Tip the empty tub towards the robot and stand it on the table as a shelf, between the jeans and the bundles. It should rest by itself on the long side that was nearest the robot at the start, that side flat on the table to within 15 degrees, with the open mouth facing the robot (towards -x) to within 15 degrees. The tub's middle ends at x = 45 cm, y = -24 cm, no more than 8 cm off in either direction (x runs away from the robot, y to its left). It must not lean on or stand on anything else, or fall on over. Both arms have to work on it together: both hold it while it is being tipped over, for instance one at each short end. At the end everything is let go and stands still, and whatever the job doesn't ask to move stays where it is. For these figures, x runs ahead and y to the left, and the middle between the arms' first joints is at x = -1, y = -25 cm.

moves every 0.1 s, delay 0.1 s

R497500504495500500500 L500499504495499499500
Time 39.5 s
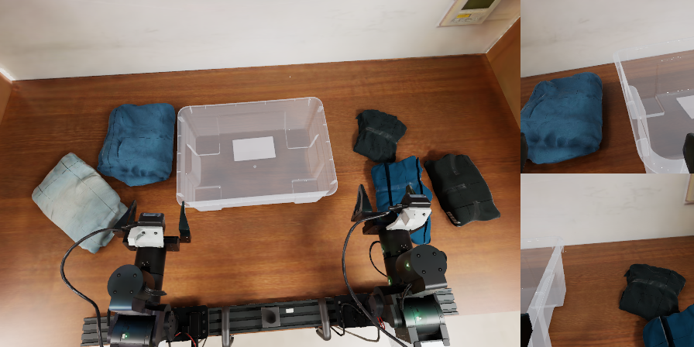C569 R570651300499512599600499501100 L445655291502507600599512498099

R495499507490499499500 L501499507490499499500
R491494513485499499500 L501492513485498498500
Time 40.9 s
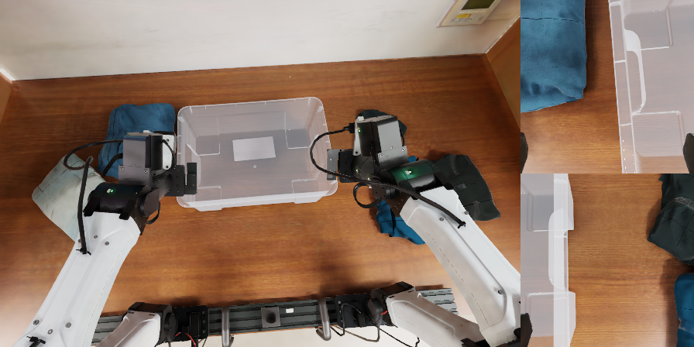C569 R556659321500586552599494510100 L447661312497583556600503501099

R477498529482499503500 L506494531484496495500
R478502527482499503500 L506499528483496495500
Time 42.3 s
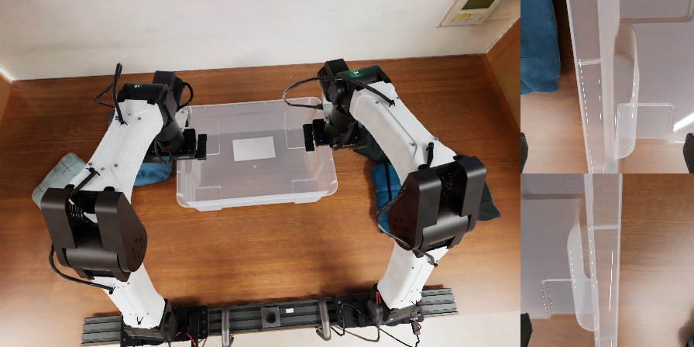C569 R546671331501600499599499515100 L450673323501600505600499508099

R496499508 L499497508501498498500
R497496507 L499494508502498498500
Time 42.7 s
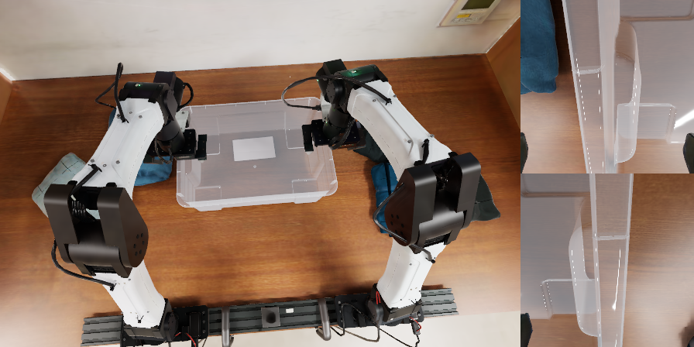C569 R546672332501600497599500515100 L450673323501600503600498508099

R498496507 L499495507
R498497505 L499496505
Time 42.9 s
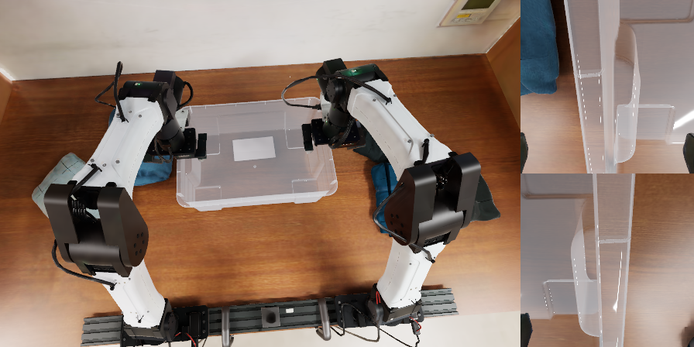C569 R546672332500600497599500515100 L450673324502600504600498509099

R499499503 L500497504
L500499501
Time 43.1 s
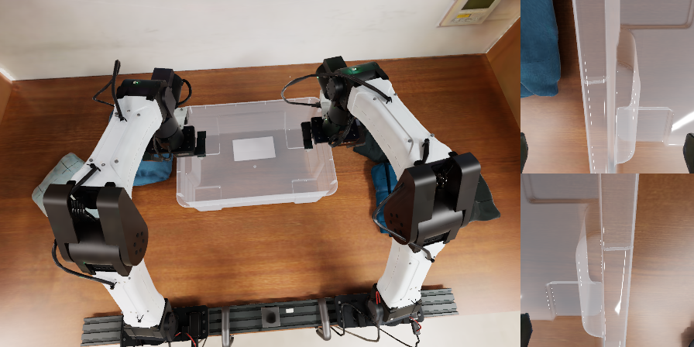C569 R545671333500600498599501515100 L449672325502600505600498510099

hold
hold
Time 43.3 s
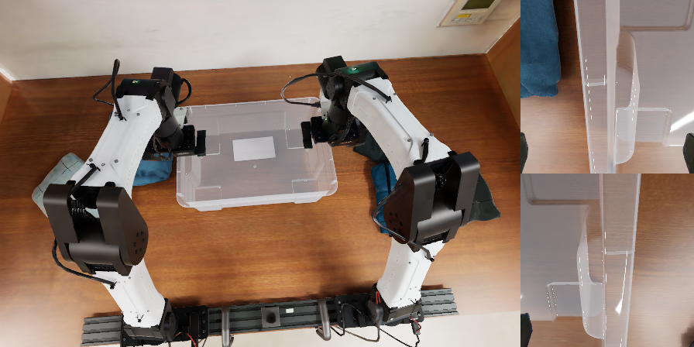C569 R545672333499600498599501515100 L449672325502600505599497510099

hold
hold
R501500500500500499460 L500500500500500500460
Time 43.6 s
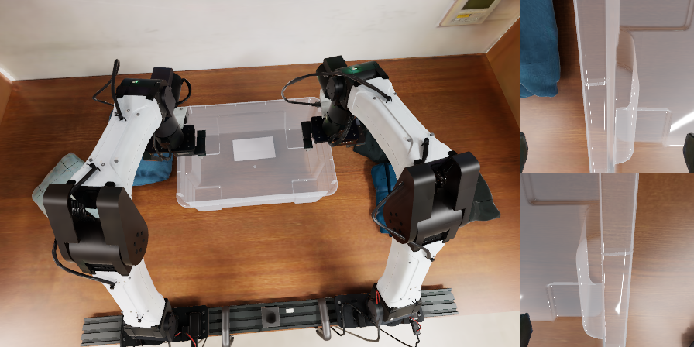C569 R545672333499600498599501515100 L449672325502600505599497510099

R500500500500500499460 L500500500500500500460
R500501500501500499460 L500501500500500500460
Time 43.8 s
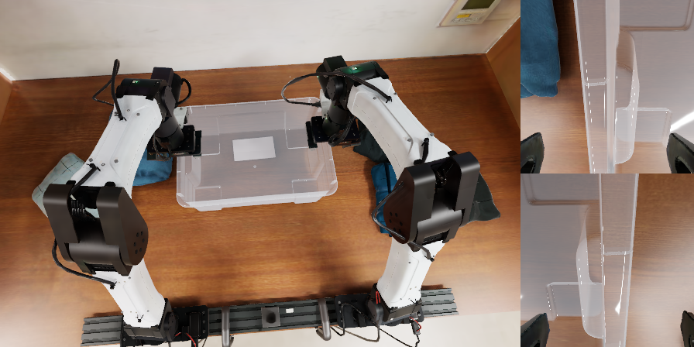C569 R545671333499600498599501515070 L449672325502600505599497510070

R501501500501500500460 L500500500500500500460
R501501498500500499460 L500500500500500500460
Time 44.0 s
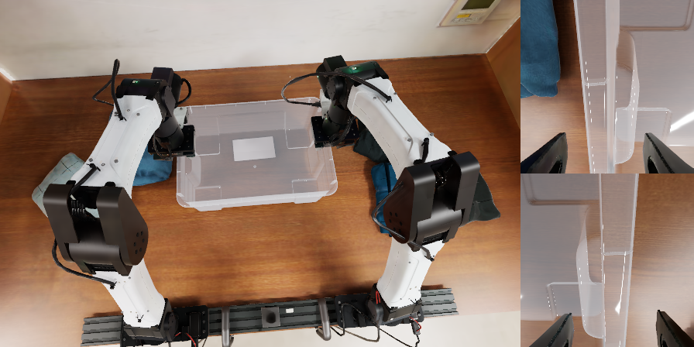C569 R545671333499600498599501515039 L449672325502600505599497510039

R501501498500500500471 L500500500500500500471
R500501498500500500487 L500500500500500500486
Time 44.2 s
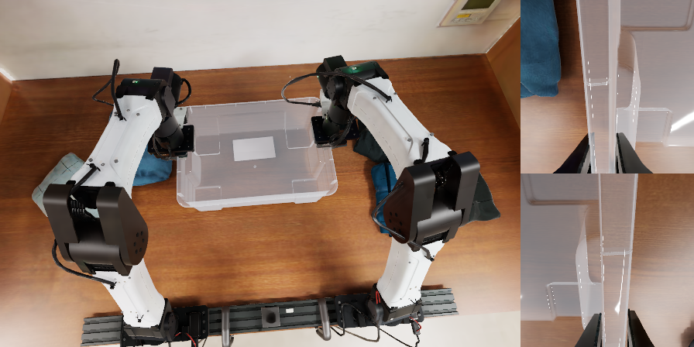C569 R545671333499600498599501515014 L449672325503600505599497510014

R501501499500499498488 L502500500500501500488
R501501499500500498488 L501500500500501501488
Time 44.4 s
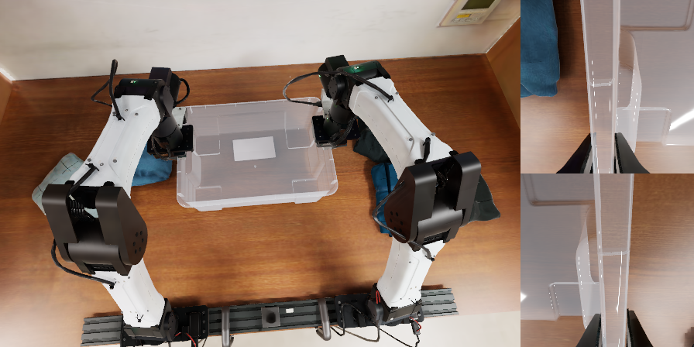C569 R545671333498600498599502514013 L449672325503600505599496511012

R501501499500500498488 L501500500500501501488
R501501499
R501501499
R501501499
R502501499
R502501499
R501501499
R501501499
R502501499
R502501499
R501501499
hold
R502501499
hold
R501493500503499499490 L499492501503500501490
R501485500506499499490 L499485502507500501490
R501475503514499500490 L499474503514500502490
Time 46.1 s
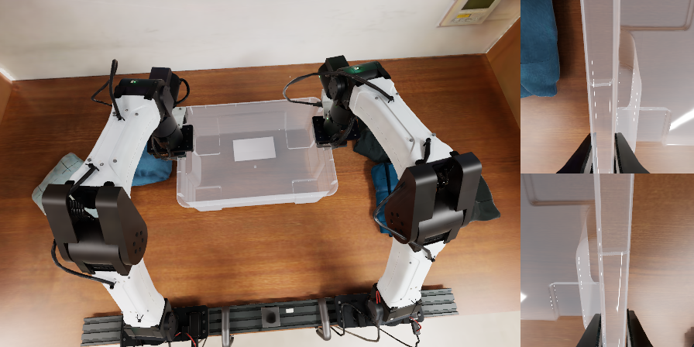C569 R545671333498600498599502513013 L449672325504600505599496510012

R501464506522499500490 L499464503521499502490
R500460510528499501490 L498460504527498503490
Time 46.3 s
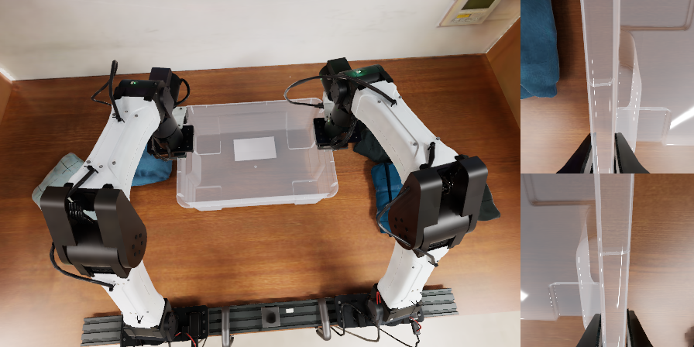C569 R546670332498600502599502512013 L450671325503600509600496509012

R500461510529498500490 L497461502529498503490
R500467505527498500490 L498468497527497502490
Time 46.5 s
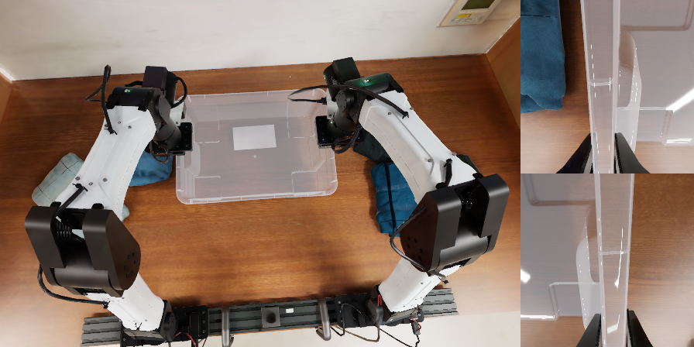C569 R546666334496598518599502512013 L449666328502597525600496508012

R501471505526498500490 L499473496526497502490
R501474505526498500490 L499476496526498502490
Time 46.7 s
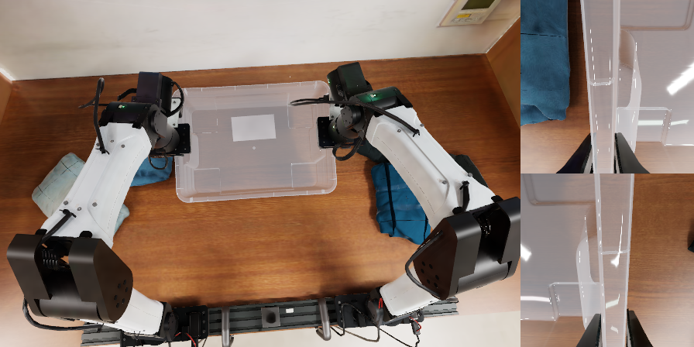C569 R545663335495595532599501512013 L449663329501592538600496507012

R501475505526498500490 L499477496526497503490
R501477505527498500490 L498479496526497503490
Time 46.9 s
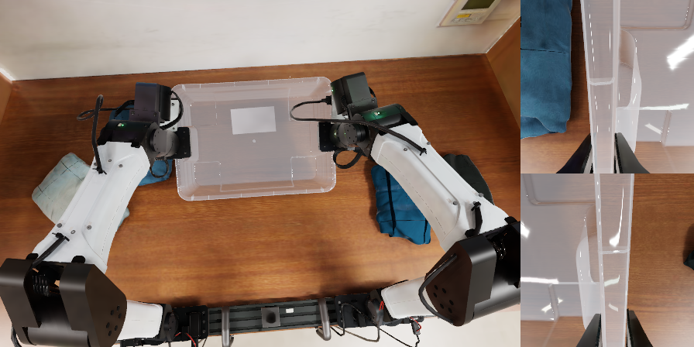C569 R546661335494589544599500512013 L449661329500586551600496507012

R501479505527498500490 L498481496526497503490
R500482504526498499490 L498485496526497502490
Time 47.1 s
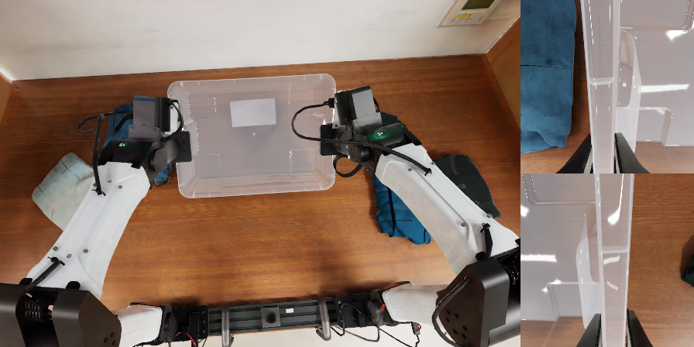C569 R546660336493582557599500512013 L450659330499578563600496506012

R500484504526498499490 L497489495526497502490
R500487504526499499490 L497492495526497502490
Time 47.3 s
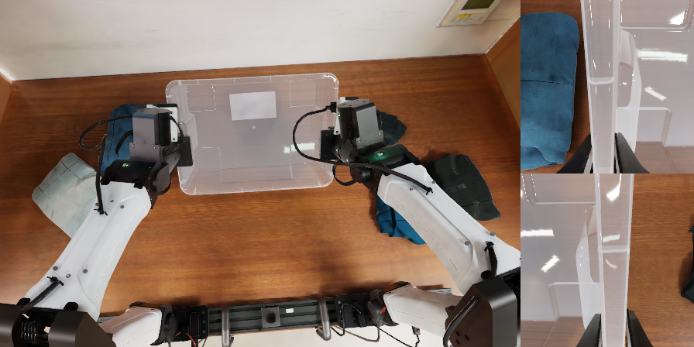C569 R546659336492573568599499512013 L450658330498568573600497505012

R499490504525498499490 L497494494525497502490
R499493503525498499490 L497497494525497502490
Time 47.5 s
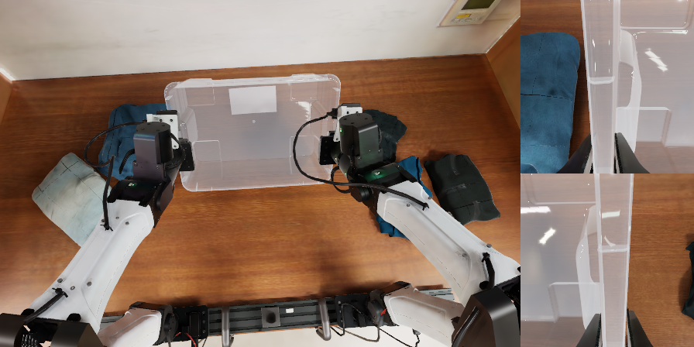C569 R546659337492562578599498512013 L450659331498557582600497505012

R499496503525498499490 L497500494525497502490
R499501503525499499490 L497505494524497503490
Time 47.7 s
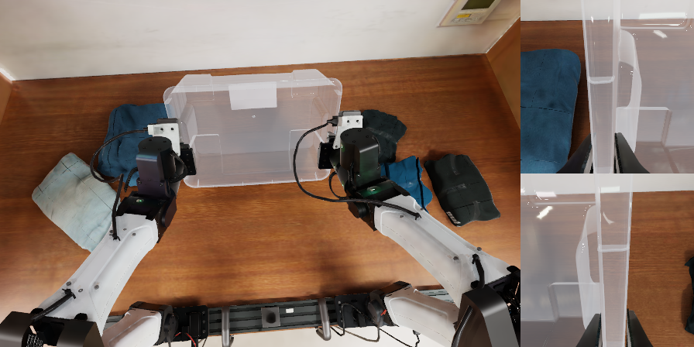C569 R546660337492550586599498511013 L450659331497544590600497504012

R498505504523498499490 L496509495522497502490
R497509503513498498490 L495514494513497502490
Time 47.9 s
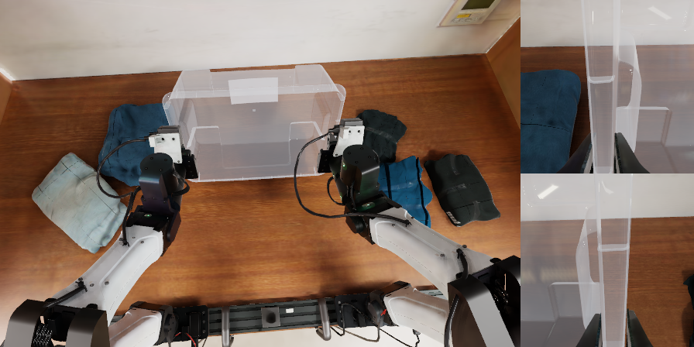C569 R547660337491534594599497510013 L450658331497528596600498504013

R496511503508498497490 L495517492508497501490
R496503506510498498490 L494508495510496501490
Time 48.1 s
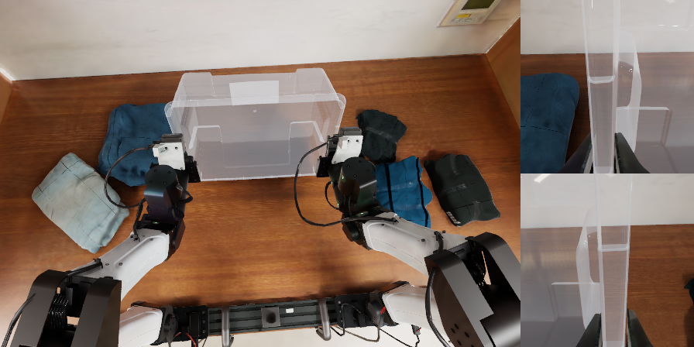C569 R547663336492528596599497510013 L451662331497522597600498503013

R496502507510498498490 L494506496510497502490
R496503506508498499490 L494505495507497502490
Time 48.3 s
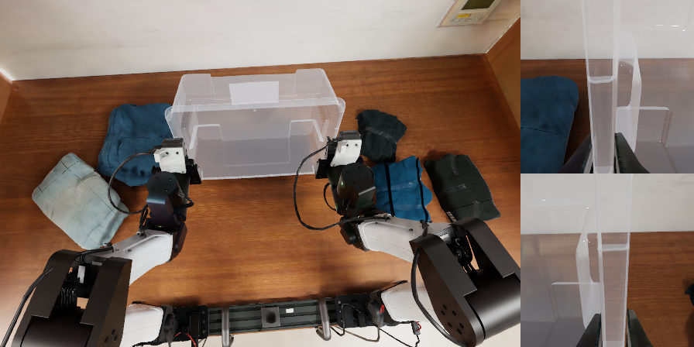C569 R547665337492523597599496509013 L451664331497517599600497503013

R495501506505498499490 L494503495505496502490
R495502506503498498490 L494504495503496502490
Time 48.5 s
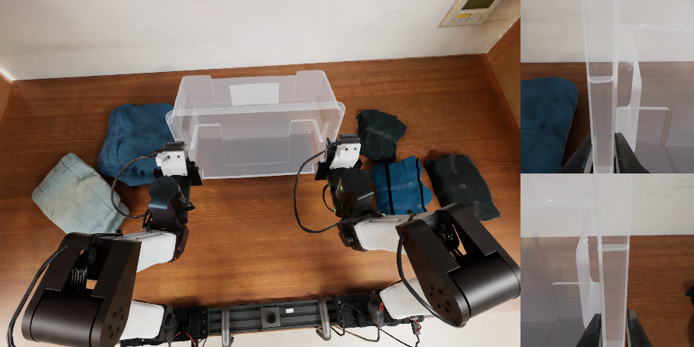C569 R547666337492519598600496509013 L451665331497513599600498503013

R495503506502498498490 L494506494502496501490
R495504505501498499490 L494506494501496501490
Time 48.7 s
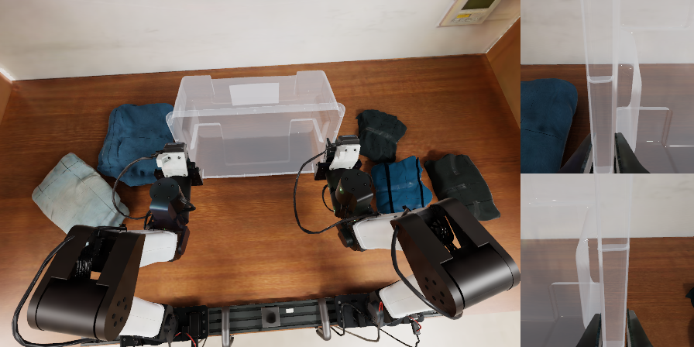C569 R547666337492517598600496509013 L451666331497511599600498503013

R495503505 L494505493500497501490
R495502505 L494504493499497501490
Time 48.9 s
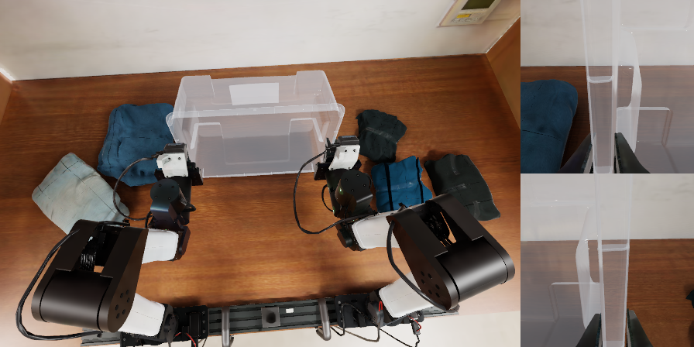C569 R547666337492516598600495509013 L451666331497510599600498503013

R495502504 L494504493499497501490
R495502505 L494504493499497501490
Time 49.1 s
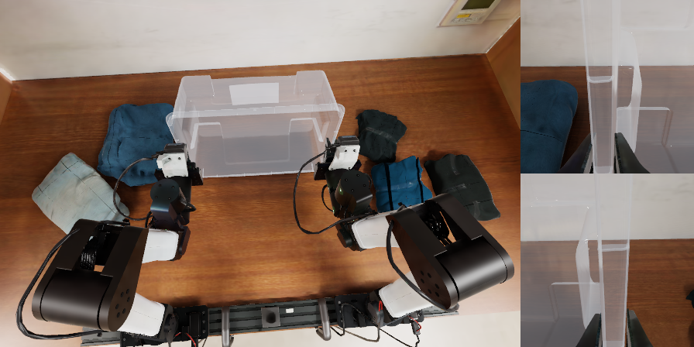C569 R547666337492516598600495509013 L451666331497510599600498503013

R495502505 L494504493499497501490
R495502505 L494504493499497501490
R496502505 L495503494499497501490
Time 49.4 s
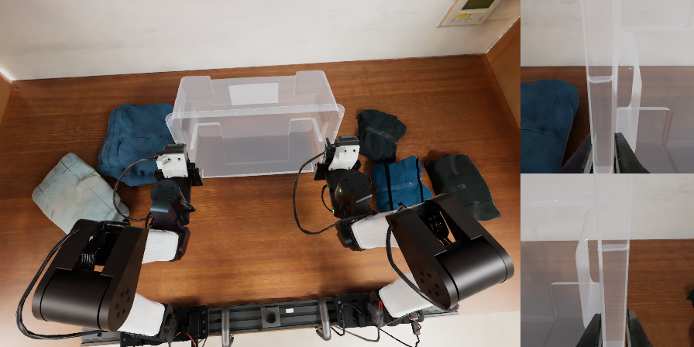C569 R547666337492516598599495509013 L450666331497510599600498504013

R496502505 L495504494499497501490
R497502505 L496503495
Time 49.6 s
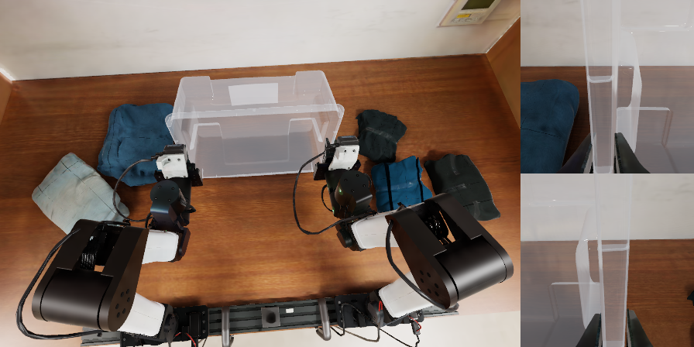C569 R546666337492516598599495509013 L450666331496509599600498504013

R497502505 L496503496
R497501505 L496503496
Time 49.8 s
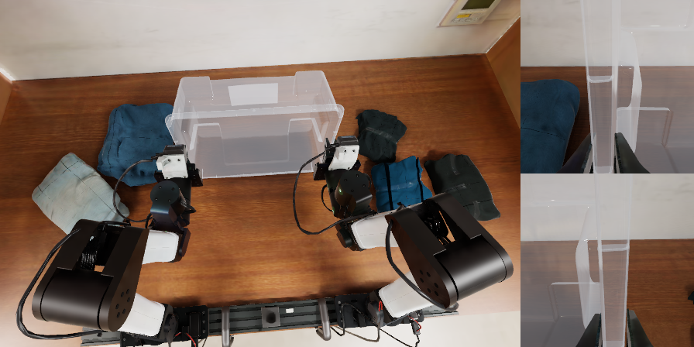C569 R546666337492516598599496509013 L450666331496509599600498504013

R497501505 L496503496
R497501505 L496503496
R497501505 L496503496
R497501505 L496503496
R497501505 L496503496
R497501504 L496503497
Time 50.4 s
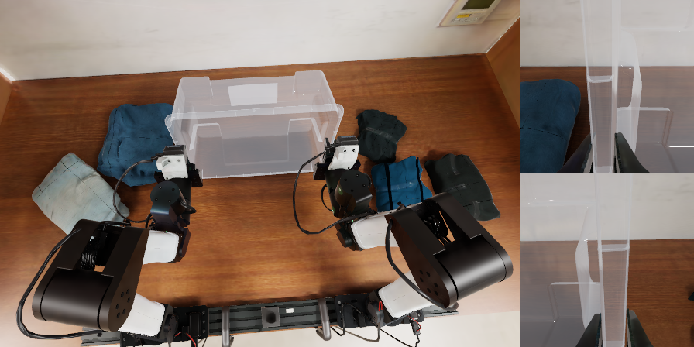C569 R546666337491516598599495509013 L450666330495509599600498505013

R498501504 L496503497
R498501504 L497503497
R498501504 L497503497
R498501504 L497503497
R498501504 L497503497
R498501504 L497503498
R498501504 L497503498
R498501504 L497503498
R498501503 L497503498
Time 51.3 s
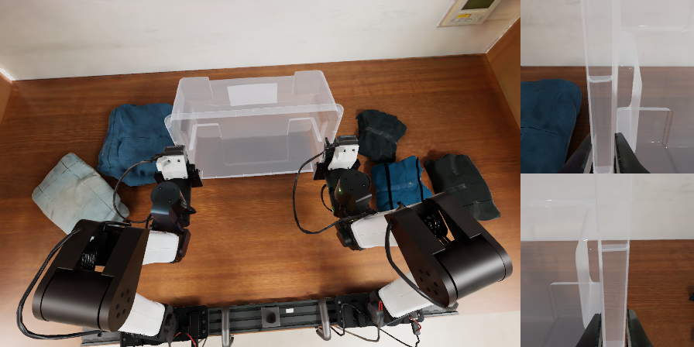C569 R546666337491516598599495510013 L450666330495509599600498505013

R499501503 L498503498
R499501503 L498503498
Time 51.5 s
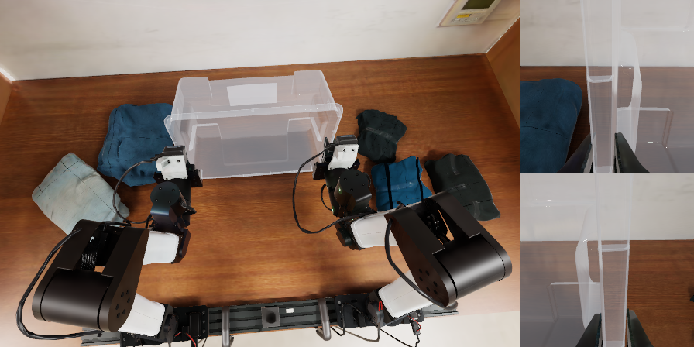C569 R546666338491516598599495510013 L450666330494509599600498506013

R499501502 L498503498
R499501502 L498503499
R499501502 L499502499
R500501502 L499502499
R500501502 L499502499
R500501502 L499502500
R500501502 L499502500
R500501502
R500501502
R500501502500499499540 L499501500499500501540
R500501502500499499540 L499501500499500501540
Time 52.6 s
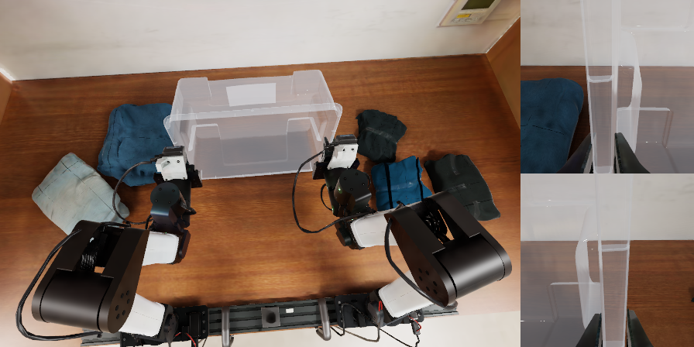C569 R546667338491517598599495510019 L449667329493510599600498507018

R499498502501499500535 L502496502501502500536
R497490502503498502509 L509486508506505498510
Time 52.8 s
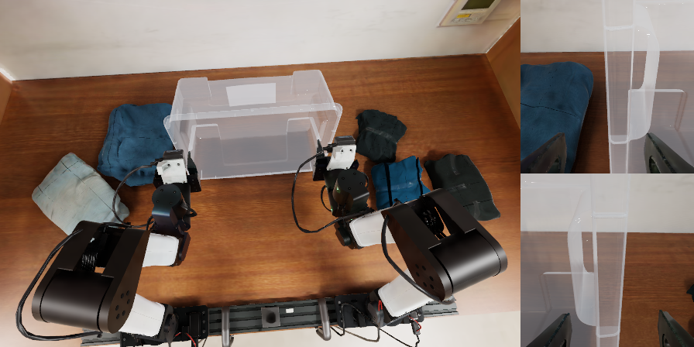C569 R546669337493520598599492509054 L447670328490515598599501510053

R497490502503498503500 L510487508505506497505
R496490502503498503500 L509489507504505498500
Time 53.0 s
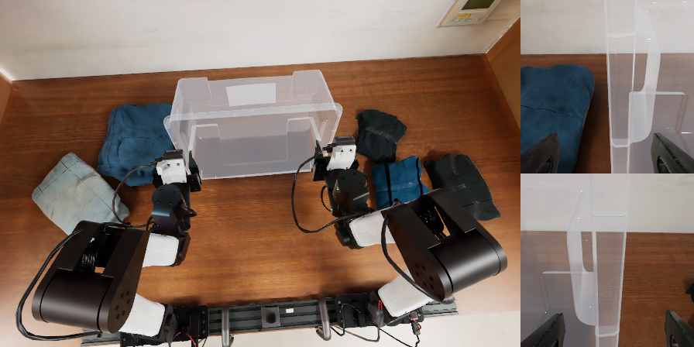C569 R547669337493520598599492509060 L447669328489514598599501510059

R496491502503498502500 L508491506503505498500
R497491502503498502500 L506492505503503498500
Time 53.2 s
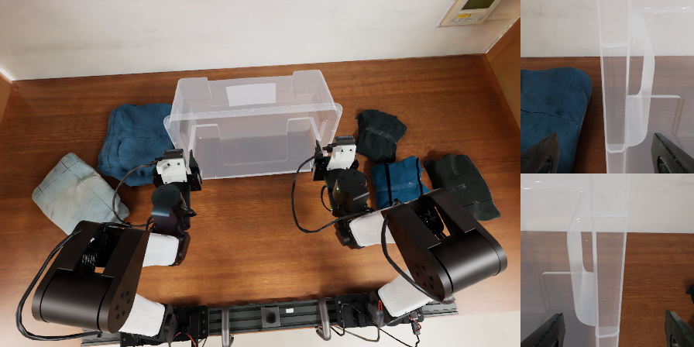C569 R546669338493519598599492509060 L448669328491513599600500509059

R499491489501498502500 L505492492501502498500
R500491477499499501500 L504492479
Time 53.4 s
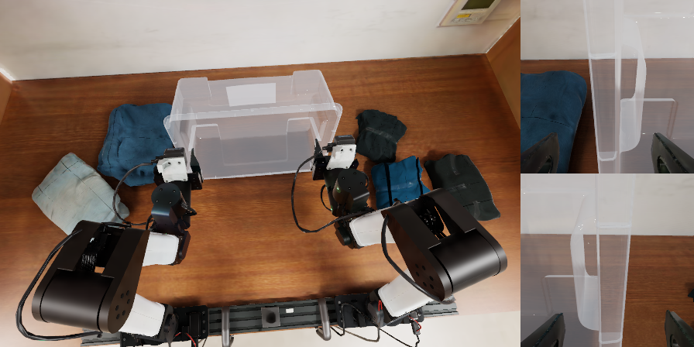C569 R546668338492518598599493510060 L449668329493512599600500507059

R503492463497499500500 L503490465498500499500
R504497455494500500500 L503494455495500499500
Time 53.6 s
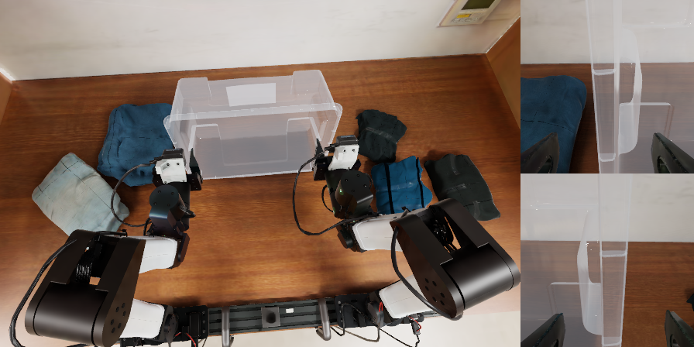C569 R546664335490517598599493511060 L450666326494511599600500506059

R506499458494501500500 L502493458496499499500
R508487459494503501500 L499481459496497498500
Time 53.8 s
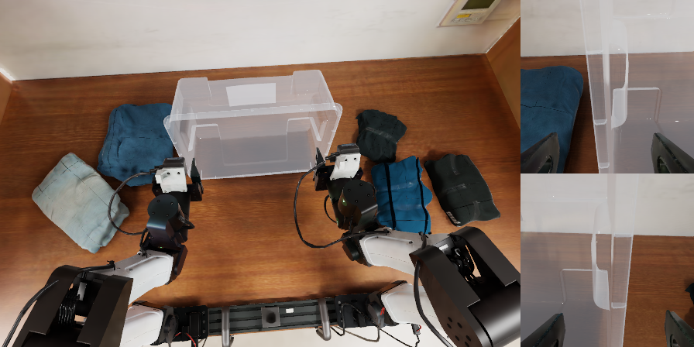C569 R545663328488520597599493514060 L451664319497515599600500503059

R509479458492503500500 L498475458494496498500
R509469469496504501500 L496464469499495498500
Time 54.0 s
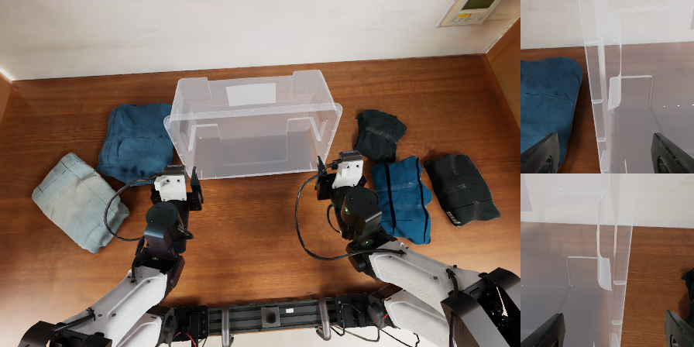C569 R546662321488527596599492515060 L452663313498522597600501502059

R507465485500504503500 L495460486502495497500
R504479497500504502500 L495473498502495498500
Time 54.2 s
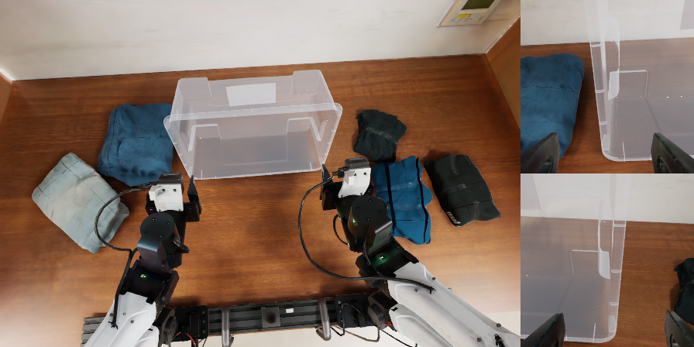C569 R547656316488529595599492515060 L453657307498524597600501502059

R502489500501503502500 L496484500502496498500
R501498500 L496494500501496499500
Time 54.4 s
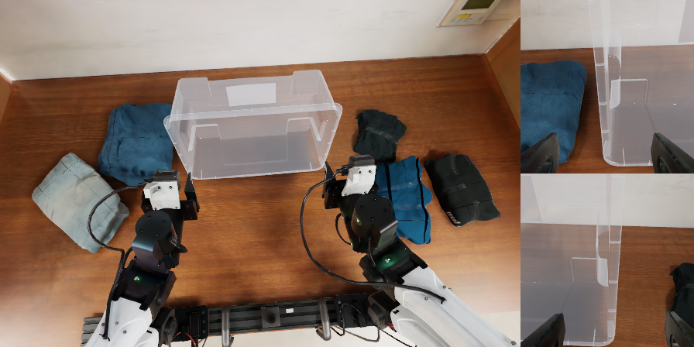C569 R547652315489528595599493514060 L452653307497523597600500503059

R502502500 L496497500501496499500
R501502500 L496496500501497499500
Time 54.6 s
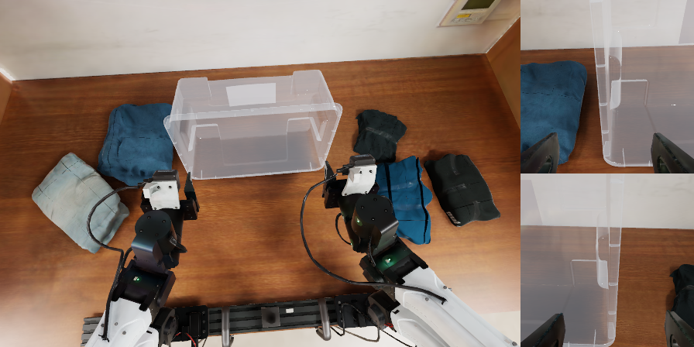C569 R547652315489528595599493513060 L452653307497523597600499504059

R502502500 L497497500501497499500
R501502500 L497496500
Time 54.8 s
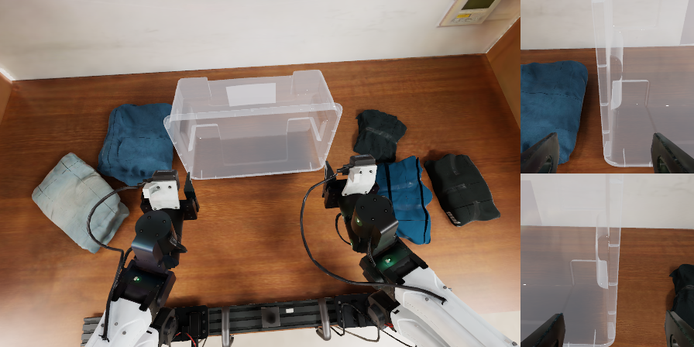C569 R547652315489528596599494513060 L452653307496523597600499504059

L498497500
L499498500
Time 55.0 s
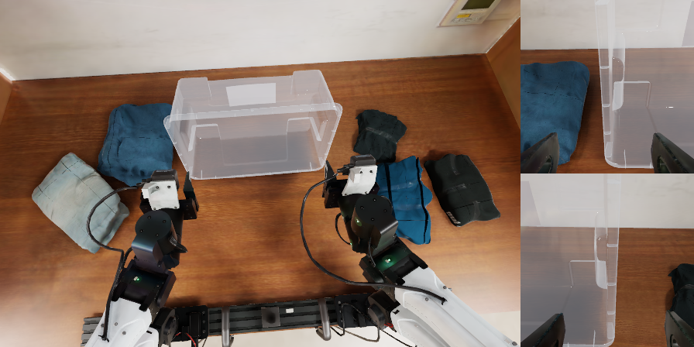C569 R548652315490527596599494512060 L452652307495523597600499506059

hold
hold
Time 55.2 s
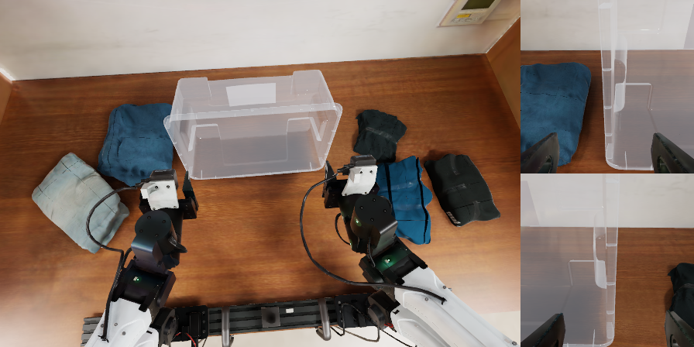C569 R548652315491528596599494512060 L451652307494522597600498506059

hold
hold
